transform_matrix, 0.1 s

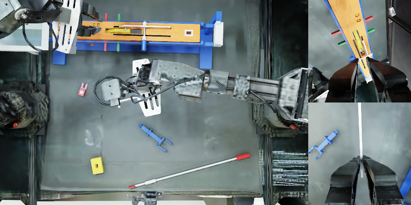R 43 22 156, -17 21 -96, 97 21 -13, 2. L 216 126 281, 20 -34 -92, 93 -24 29, 12. Camera 10 -13 839, 2 0 -100, 0 -100 0
right matrix: -0.170 0.970 -0.174 0.043 0.955 0.206 0.212 0.022 0.241 -0.130 -0.962 0.156; gripper: 0.002
left matrix: 0.321 0.926 0.200 0.216 0.909 -0.241 -0.340 0.126 -0.267 0.291 -0.919 0.281; gripper: 0.012

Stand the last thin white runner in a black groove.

right matrix: -0.055 0.979 -0.198 0.088 0.963 0.105 0.247 0.013 0.263 -0.177 -0.948 0.207; gripper: 0.000
left matrix: 0.321 0.926 0.199 0.216 0.909 -0.242 -0.341 0.126 -0.267 0.290 -0.919 0.281; gripper: 0.011
